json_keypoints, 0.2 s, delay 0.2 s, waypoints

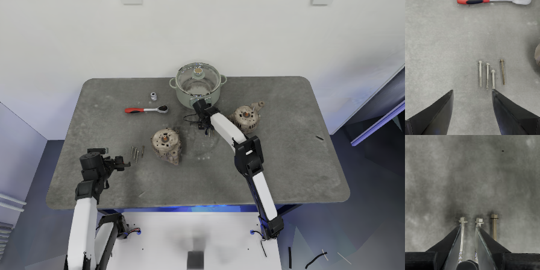R 500 -54 30, 39 -3 -92, -1 -100 3, 14. L 260 334 157, 74 4 -68, 5 -100 0, 39. Camera -107 -16 979, 50 -1 -86, 0 -100 1
{"right": {"points": [453.0, -50.4, 140.8, 499.8, -37.5, 29.8, 499.3, -71.1, 30.8]}, "left": {"points": [171.2, 328.7, 238.3, 261.0, 304.2, 157.1, 258.0, 362.9, 157.3]}}

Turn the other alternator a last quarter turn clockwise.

{"right": {"points": [436.8, -47.3, 148.2, 497.8, -45.8, 43.5, 492.6, -78.4, 45.2]}, "left": {"points": [172.3, 329.2, 239.4, 260.9, 303.7, 157.1, 258.0, 363.4, 157.1]}}
